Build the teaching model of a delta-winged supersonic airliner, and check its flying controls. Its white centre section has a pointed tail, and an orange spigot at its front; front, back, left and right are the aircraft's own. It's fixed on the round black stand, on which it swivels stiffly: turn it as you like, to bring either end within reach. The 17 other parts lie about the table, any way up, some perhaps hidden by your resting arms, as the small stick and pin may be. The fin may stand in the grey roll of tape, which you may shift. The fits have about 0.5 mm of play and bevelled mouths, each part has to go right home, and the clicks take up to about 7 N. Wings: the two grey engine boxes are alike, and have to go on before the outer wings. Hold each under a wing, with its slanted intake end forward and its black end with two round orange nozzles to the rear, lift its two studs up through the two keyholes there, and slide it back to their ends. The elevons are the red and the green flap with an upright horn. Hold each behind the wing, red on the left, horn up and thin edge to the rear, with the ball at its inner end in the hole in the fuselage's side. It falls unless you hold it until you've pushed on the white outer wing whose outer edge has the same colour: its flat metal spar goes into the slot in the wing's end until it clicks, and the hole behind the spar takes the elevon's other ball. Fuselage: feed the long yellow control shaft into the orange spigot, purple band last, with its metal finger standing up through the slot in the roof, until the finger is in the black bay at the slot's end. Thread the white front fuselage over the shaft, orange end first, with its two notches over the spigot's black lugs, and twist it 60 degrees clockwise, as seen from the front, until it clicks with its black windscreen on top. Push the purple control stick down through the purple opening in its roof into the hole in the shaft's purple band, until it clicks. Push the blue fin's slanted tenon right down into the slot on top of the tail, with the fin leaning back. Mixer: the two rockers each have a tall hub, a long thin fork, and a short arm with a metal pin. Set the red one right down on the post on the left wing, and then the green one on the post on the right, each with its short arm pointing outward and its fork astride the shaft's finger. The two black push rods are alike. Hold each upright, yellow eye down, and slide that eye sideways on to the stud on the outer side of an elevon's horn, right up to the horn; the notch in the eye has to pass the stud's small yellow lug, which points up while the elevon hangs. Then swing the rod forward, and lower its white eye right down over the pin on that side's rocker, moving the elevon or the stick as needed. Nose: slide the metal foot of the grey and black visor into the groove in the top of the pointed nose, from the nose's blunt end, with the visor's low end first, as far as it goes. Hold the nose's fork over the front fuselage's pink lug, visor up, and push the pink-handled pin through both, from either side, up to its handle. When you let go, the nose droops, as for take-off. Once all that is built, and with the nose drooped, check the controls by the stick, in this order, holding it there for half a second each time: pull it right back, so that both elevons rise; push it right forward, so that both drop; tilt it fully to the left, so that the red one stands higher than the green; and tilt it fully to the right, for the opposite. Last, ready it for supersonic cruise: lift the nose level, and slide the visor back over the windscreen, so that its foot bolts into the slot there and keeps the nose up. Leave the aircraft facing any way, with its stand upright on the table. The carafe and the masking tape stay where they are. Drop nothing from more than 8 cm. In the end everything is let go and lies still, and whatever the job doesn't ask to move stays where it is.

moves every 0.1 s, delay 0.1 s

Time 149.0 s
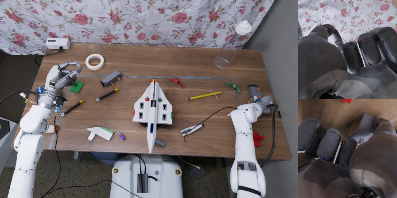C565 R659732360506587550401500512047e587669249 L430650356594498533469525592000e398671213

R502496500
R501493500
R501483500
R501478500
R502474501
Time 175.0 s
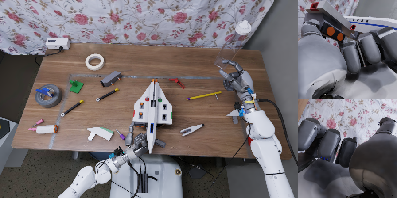C565 R579655357412490547457472414060e609665209 L491709313506438578600502494048e408679208

L501497500
L501497500
L501497500
L501497500
L501497500
L501497500
L500497500
L500497500
L500497500
L500497500
L500498500
L500498501
L500498501
L500498500
L500498500
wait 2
L501500500
L501501500
L501501499
L501501498
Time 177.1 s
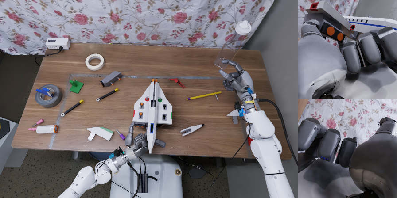C565 R579655357412490547457472414060e609665209 L491709313506438578600501494048e408679207

L501501496
L501501495
L501501494
L501502494
L501502494
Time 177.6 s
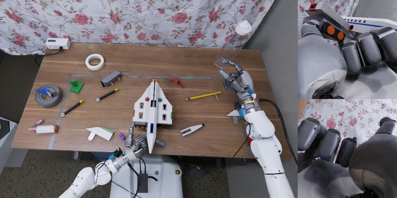C565 R579655357412490547457472414060e609665209 L491708312506438578600501494048e408679207

L501502493
L500500500
hold
hold
hold
